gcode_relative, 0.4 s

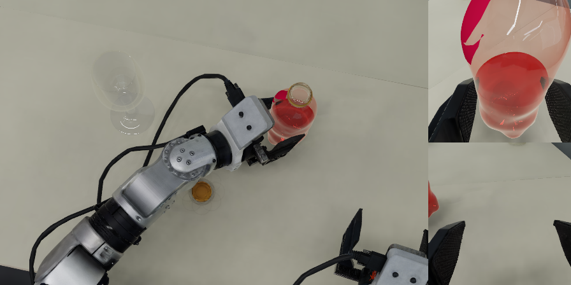R 287 -237 121, 94 -8 -33, -8 -100 0, 81. L 411 -82 80, 62 -74 -28, -76 -65 3, 55. Camera 150 -38 847, 26 6 -96, 23 -97 0

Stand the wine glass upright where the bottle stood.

T1 G91 G1 X0.0 Y0.0 Z0.0 A0.0 B0.0 C0.0 S82.4
T2 G91 G1 X0.1 Y0.5 Z0.0 A0.0 B0.0 C0.0 S14.1
